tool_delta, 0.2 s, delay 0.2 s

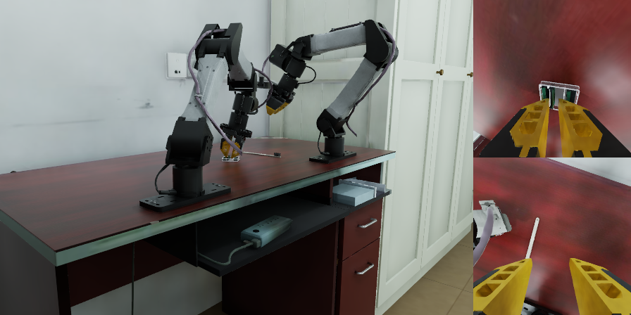R 127 84 1351, -45 88 17, 37 1 93, 52. L -21 211 1192, -24 97 1, 96 24 -14, 11. Camera 232, 0 18 98, 100 0 0

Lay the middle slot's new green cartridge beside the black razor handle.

R500500500500500500501 L500500500500500500489
